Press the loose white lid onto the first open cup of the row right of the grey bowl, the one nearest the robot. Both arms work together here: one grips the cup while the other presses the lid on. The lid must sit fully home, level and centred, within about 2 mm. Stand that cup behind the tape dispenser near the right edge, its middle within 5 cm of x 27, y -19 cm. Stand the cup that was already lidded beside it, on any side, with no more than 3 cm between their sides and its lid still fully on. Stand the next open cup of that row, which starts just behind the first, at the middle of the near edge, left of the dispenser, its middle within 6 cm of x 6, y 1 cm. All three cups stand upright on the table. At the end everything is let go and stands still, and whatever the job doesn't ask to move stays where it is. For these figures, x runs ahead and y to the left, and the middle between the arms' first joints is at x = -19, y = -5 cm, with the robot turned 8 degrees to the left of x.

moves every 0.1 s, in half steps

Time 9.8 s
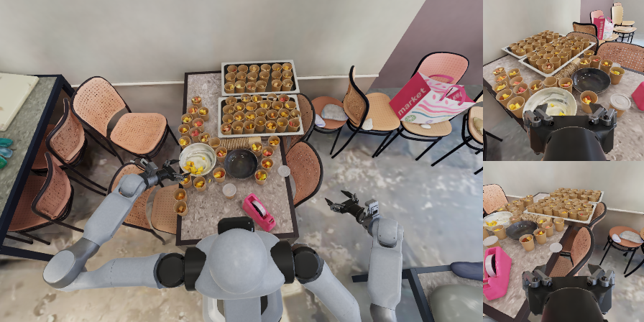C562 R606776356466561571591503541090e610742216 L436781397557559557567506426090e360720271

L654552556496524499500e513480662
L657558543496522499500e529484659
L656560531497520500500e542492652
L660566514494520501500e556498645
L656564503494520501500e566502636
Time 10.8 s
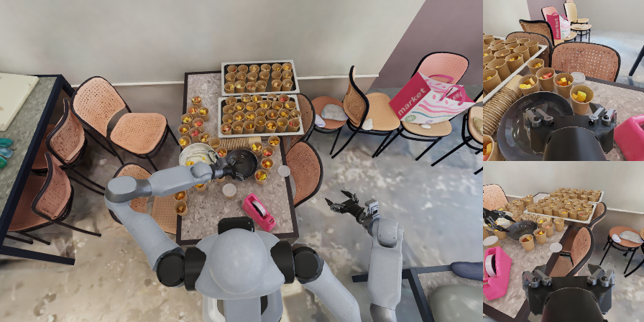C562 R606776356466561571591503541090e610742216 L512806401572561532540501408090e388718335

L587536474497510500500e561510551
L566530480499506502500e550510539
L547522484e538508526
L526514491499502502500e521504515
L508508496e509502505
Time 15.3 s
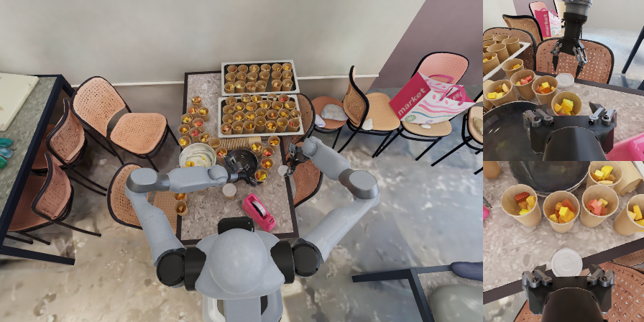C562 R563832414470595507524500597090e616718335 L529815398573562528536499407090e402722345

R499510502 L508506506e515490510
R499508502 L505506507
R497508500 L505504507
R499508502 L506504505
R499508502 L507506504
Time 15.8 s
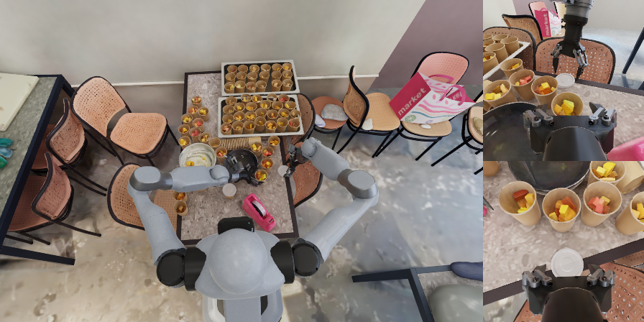C562 R563834413470595507524500597090e615719336 L530817399573562528536500407090e405722347

R497508503 L506506505
R496508502 L506504505e515492507
R497508500 L506504505e516490508
R499506502 L508504506
R499506502 L505504507
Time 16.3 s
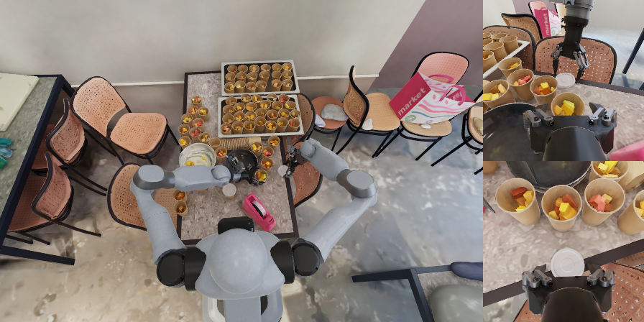C562 R563836413470595507524501597090e615720336 L532819400573562528536500407090e407721348

R499502502500500500494 L503502505501500498494
R499500502500500500494 L500500503501500498494
R499500502500500500487 L500500500500500500487
R499500502500500500487 L501498498500500500487e507488504
R499500502500500500487 L503498500500500500487e509488505
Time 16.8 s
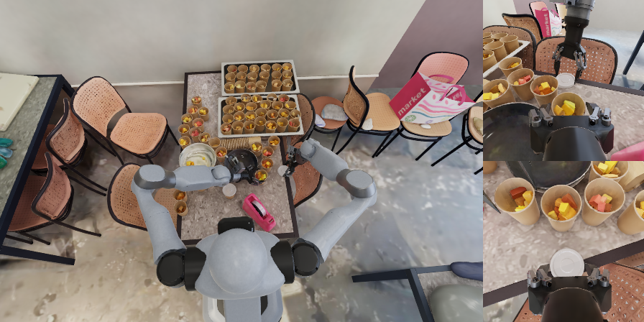C562 R563837414470595507524500597076e615720337 L532819400573562528536499407075e408721349

R500500500500500500487 L502498501502500501487
R500500500500500500487 L502500501500500500487
R500500500500500500494 L500498500500500500487
R500500500500500500494 L500498500500500500494
R500500500500500500494 L502500501500500500494
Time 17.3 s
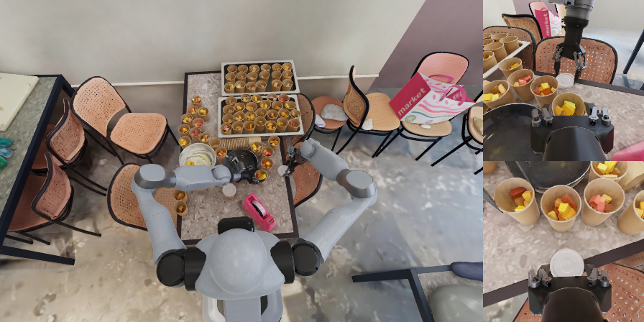C562 R563837414470595507524500597074e615720337 L532819400573562528536500407069e408720349

R500500500500500500504 L502500501500500500494
L500500500500500500504
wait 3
R510464498 L524478481500506500500
R521426497 L546456460500512500500
R527406502 L564440449501516498500
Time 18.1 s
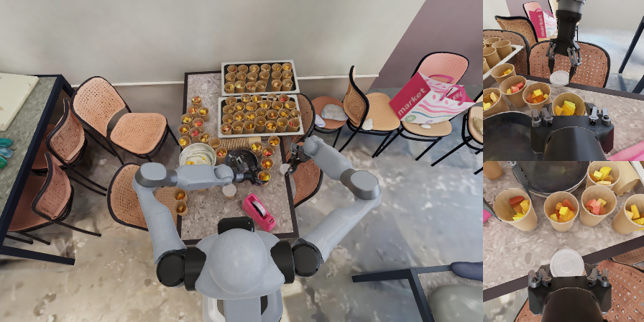C562 R565827413470595507525501597074e617716334 L537814395574562525531500405069e410718350

R524408499 L564440449501516498500
R514436499503496500500 L548466464500516500500
R506462499503494500500 L535492480500514500500
R501476493500494500500 L526508493500512500500
R501476496500494500500 L525510492500512500500
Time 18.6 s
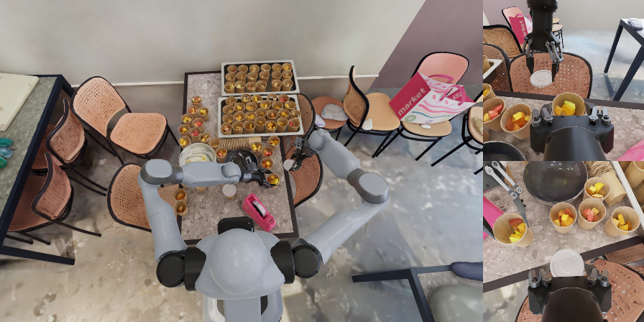C562 R568815412470595506521500598074e620711329 L548809388577562515519500402069e416715352

R499478492500494500500 L521516494500510500500
R497480487500494500500 L518522497500508500500e513528506
R496482483500494500500 L515528497500508500500e513534506
R494482482500494500500 L518526497498506499500
R496490489 L513514500
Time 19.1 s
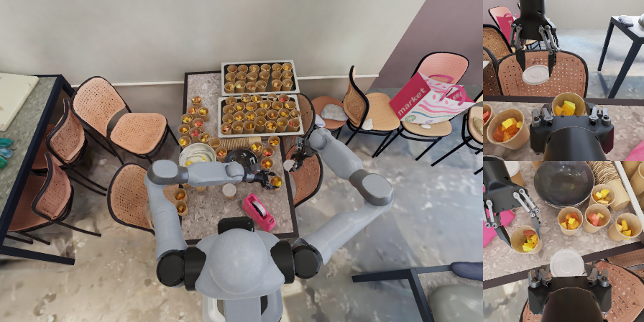C562 R567810409469595505517501599074e621709327 L552814387578562509512500401069e420720354

R494494485501494498500 L508516499
R491496477501494498500 L507522498500502500500
R486494473500494500500 L508528494
R493496481 L504522498
R490498481500494500500 L501512498500502500514
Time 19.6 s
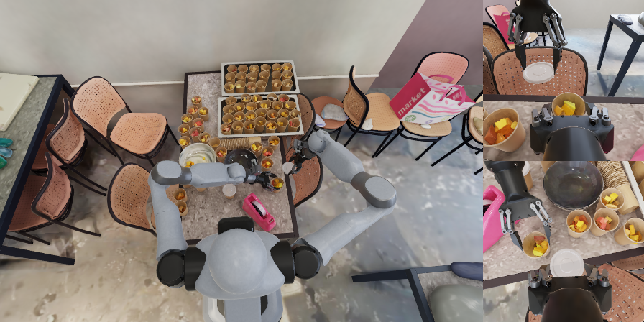C562 R565809404470595504513500599074e623708325 L553818387578562508511499401070e423723354

R488502477500494500500e504488493 L500504500500500500511
R486502473500492500500e502488491 L500504500500500500507
R488502480 L500504497
R488504483500496500500 L500504497
R488506480501494498500 L500504497
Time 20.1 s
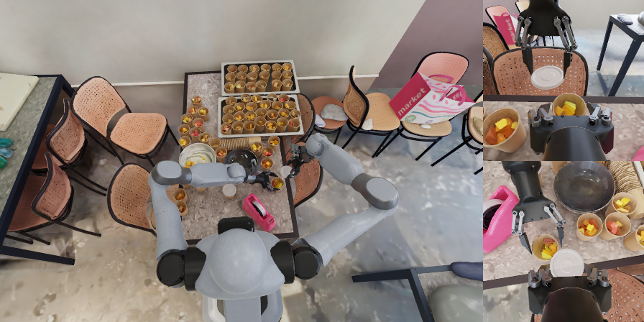C562 R561810399469595502508501600074e623707324 L554819387578562508511500401079e423723354

R487506478501494498500 L500504497
R487504481
R490504484502496501500 L500508500
R492506485 L500514500
R490506487500496500500 L498516499e498518499
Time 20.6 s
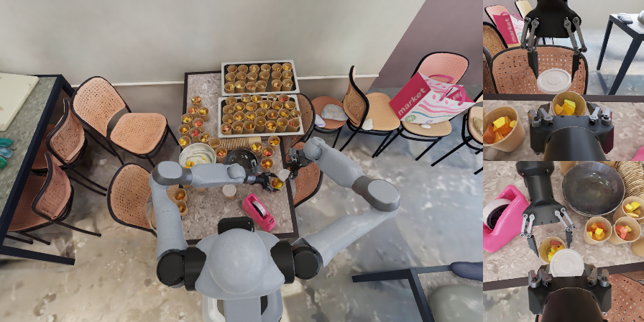C562 R559811395469595501504500600074e624707322 L553821387578562508510500401079e423724354

R490506487 L500514500
R492506488500496500500 L502510501
R492506488 L500508503
R496504492501496498500 L503506500
R496504492e496490502 L502506501
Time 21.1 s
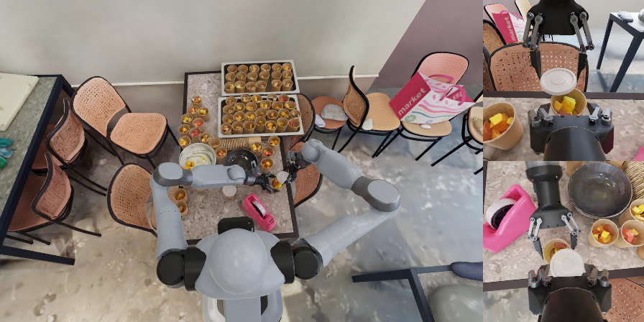C562 R557812392469595500502500600074e625707322 L553823387578562508511500401079e423727354

R495504493 L500508500
R494502492 L500510500
R494502492500496500500 L500510500
R492502494 L500508500
R495504493 L499508502
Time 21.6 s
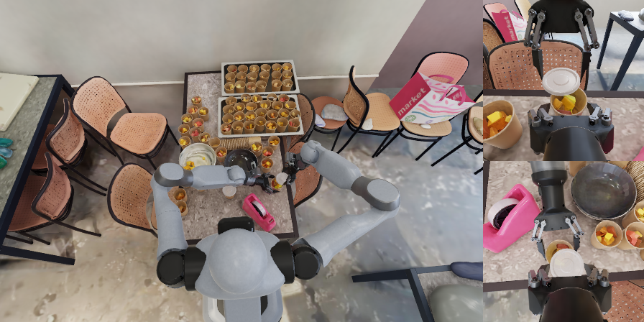C562 R556813390469595500500500600074e624706322 L553825387578562508511500401079e424728354

R494504492 L500508500
R494506492500498500500 L500508500
R496506492 L500508500
R496504492500496500500 L500508500
R495504493 L500508500
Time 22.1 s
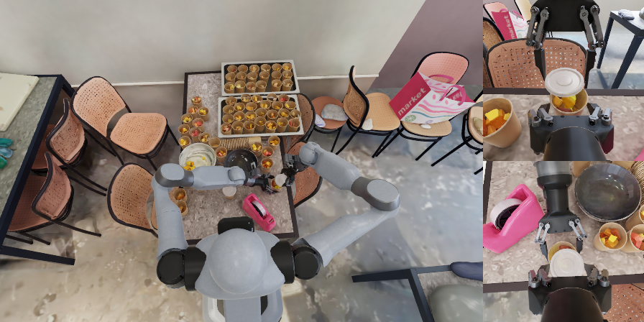C562 R554814389469595499499500600074e624707322 L553827387578562508511500401079e424729354

R498502496 L500504500500500500494
L500502500500500500494e506492502
L500500500500500500487e506490502
L499500504502500501487
L500498503500500500487
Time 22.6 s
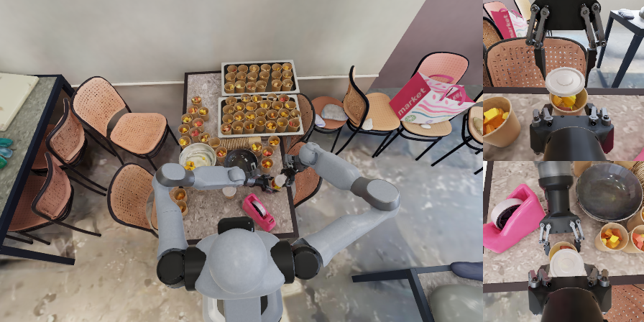C562 R554814388469595499498500600074e624707322 L553828387578562508510500401065e425728355

L500500500500500500487
L500500500500500500487
L500500500500500500494
L500500500500500500494
L500500500500500500494
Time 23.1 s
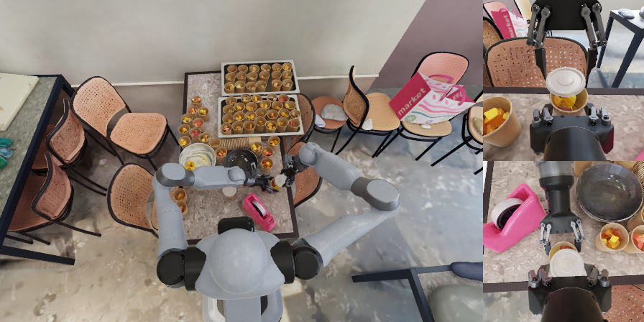C562 R554814388470595499498500600074e624707322 L553828387578562508510500401064e425728355

R493502499500500500490 L500500500500500500504
R487502497
R482504493
R482504493
R482504493
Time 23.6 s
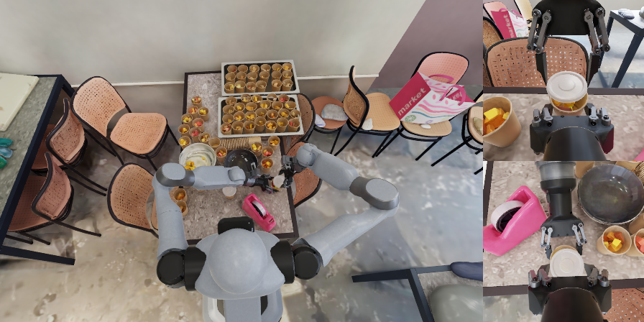C562 R551815387470595499498500600074e624707323 L553828387578562508510500401064e425728355

R481502495
R484506494
R488510495
R494514498
R496512499
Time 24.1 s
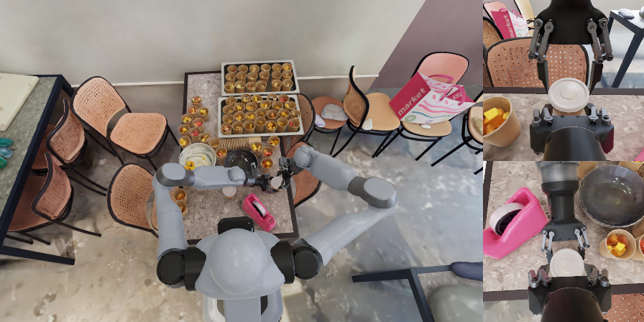C562 R549817386470595499498500600074e623707324 L553828387578562508510500401064e425728355

R498508499
R500508500e495490506
R500510500e495490506
R500506500
R500506500
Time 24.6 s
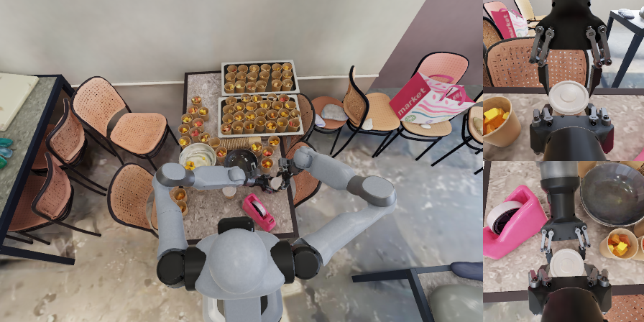C562 R549819386470595499498500600074e622706325 L553828387578562508510500401064e425728355

R500510500
R500510500
R500500500
hold
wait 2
R500502500500500500516 L501500498500500500515
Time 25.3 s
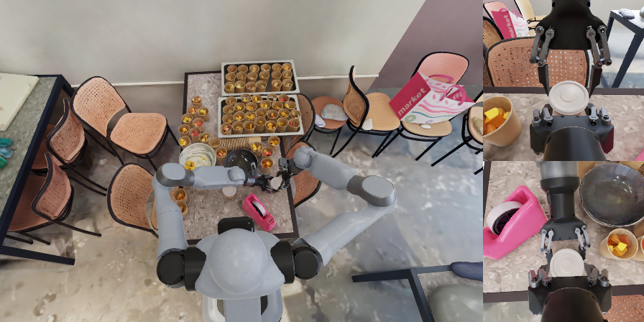C562 R549819387469595499498500600075e622706326 L553828387578562508511500401065e425728355

R500500500500500500516 L501500498500500500515
R500500500500500500513 L501498498500500500512
hold
R499488502 L487484500
R499478502 L477470499
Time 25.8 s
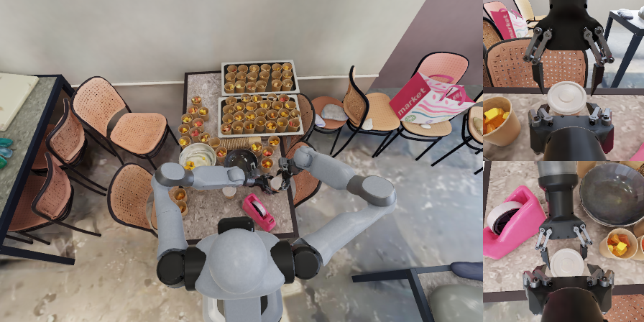C562 R549818387470595499498500600088e622706325 L552826386578562508510500401078e424727354

R498472506500516500500 L470460501
R495472509500532500500 L474460497
R493470515502536501500 L474460497
R489470519502534501500e502482491 L473462495
R488470529502536501500e493474502 L469462497500498500511
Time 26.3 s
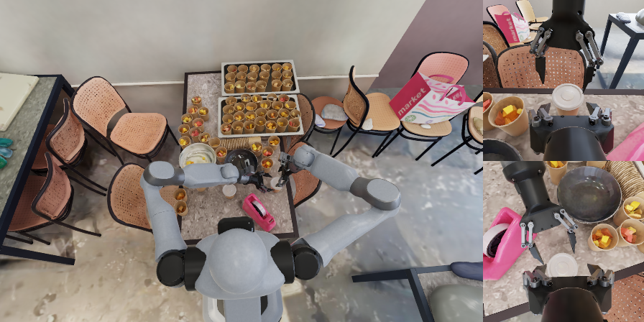C562 R547811391470595508527500596088e623703323 L544817386578562508511500401080e415719352

R490472534500536500500 L467462499500498500511
R489470538500536500500 L463462501501496498508
R487468544501534498500 L460464501501494498500
R494468547503534497500 L456466500500494500500
R496468546501536498500 L456466500500494500500
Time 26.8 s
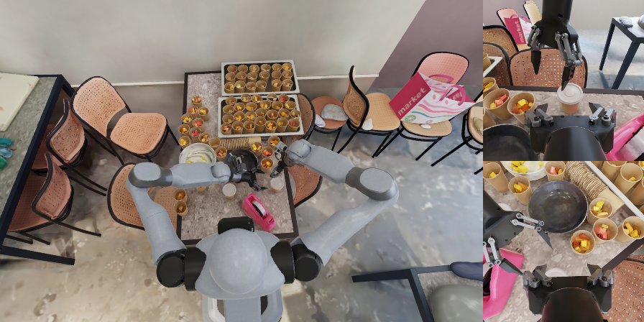C562 R543804400474595517557501582088e615690328 L534808387578562512515500401089e405713347

R496468546501538498500e446434520 L452468502500494500500
R494468547501536498500e446440520 L453470500497494500500
R496468546501536498500 L453470500497494500500
R493468546501536498500 L455470501500494500500
R493478528501520498500e465472510 L473484498
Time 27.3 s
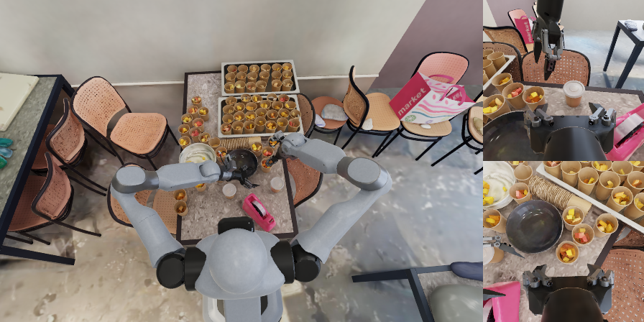C562 R541797411481595524580501560088e604679332 L523800387577562516521500402089e395708340

R497488513e479480503 L491496498
R505498504
hold
hold
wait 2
L476508501502496501500e485500487
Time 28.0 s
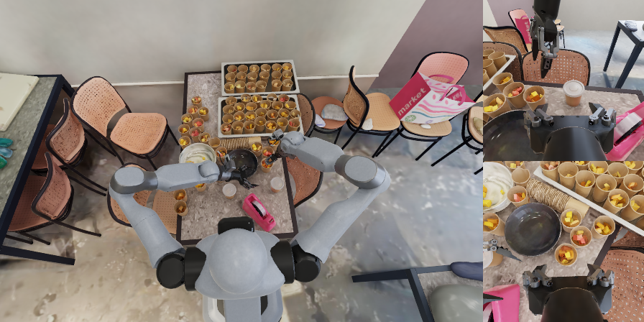C562 R541796412482595525581500559088e602677333 L522800387577562517521500402089e393708337

L419524500502488501500e448504456
L358544489500480503500e409510419
L329554467500472503500e392516386
L340548445498472499500e399518371
L380534434495478496500e421518382
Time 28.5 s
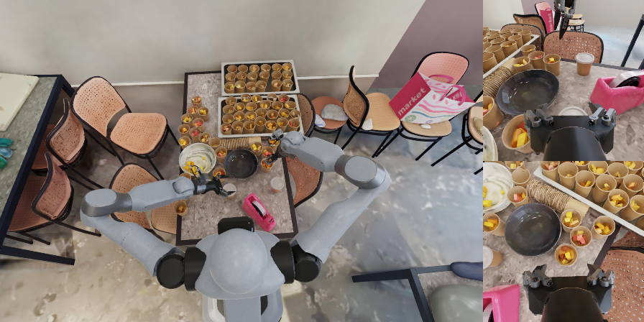C562 R541796412482595525581500559088e602677333 L487811381571562532540501408089e373710317

L430518452497486497500e453512419
L480504478500494497500e483506467
L498498496
hold
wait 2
R497512503 L504506501
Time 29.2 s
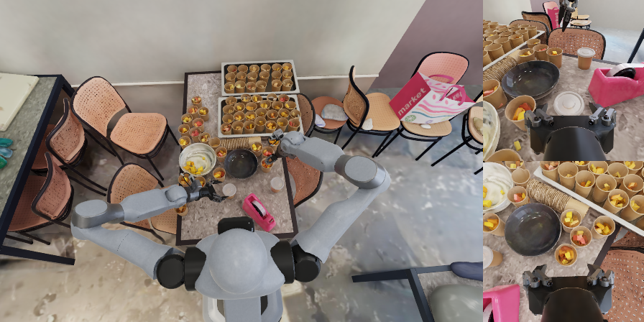C562 R541796412482595525581500559088e601677333 L481812377571562535544500410089e368712308

R495524506 L506514502
R495532506e462486520 L506518502
R496530507e454478521 L505518504
R505524504 L505516504
R503524505 L506516505
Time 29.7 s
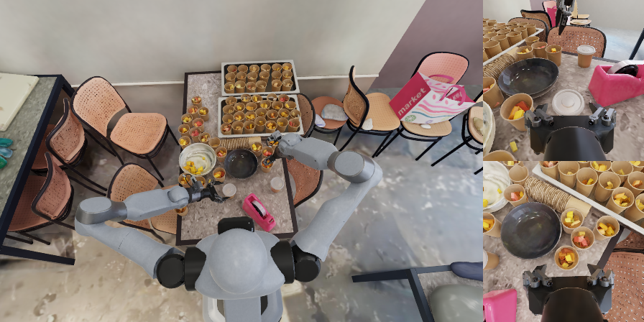C562 R540802414482595525581500559088e595675337 L483816377571562534544499410089e370713311

R498528506e459488521 L506516505
R496532507e450484523 L507516504
R505530507 L506516505
R506526505 L506514505
R500526503e470500517 L506514505
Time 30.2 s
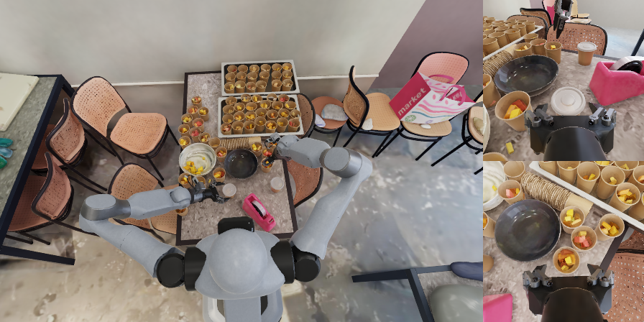C562 R538808416482595525581500559088e588675342 L484820378571562534544499410089e372715315

R498524506e463498519 L506512505
R502526504 L506512505
R502524504 L506512505
R499522504 L506512505
R499518504e476502514 L505510504
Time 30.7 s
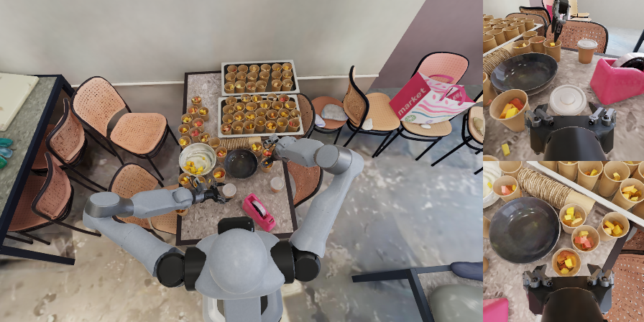C562 R538814417482595525581500559088e582676345 L486823378571562534544499410089e373717318

R497514503e474498509 L503506505
R502514501 L503506505
R503514503 L503506505
R502514501 L503506503
R500512500 L503504503
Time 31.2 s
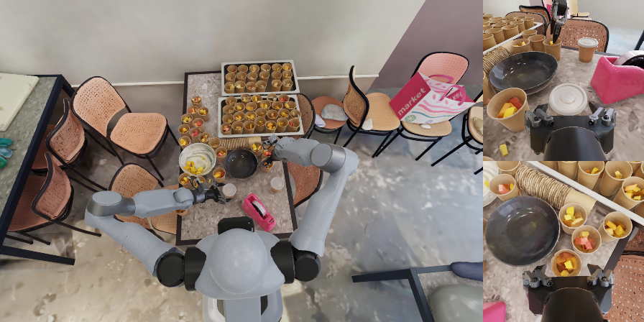C562 R537816418482595525581500559088e579677347 L486825378571562534544499410089e374718319

R499512502e484502507 L505504504
R499512502e481500507 L505504504
R502512501 L503504503
R503512500 L502506504
R500512500 L503506505
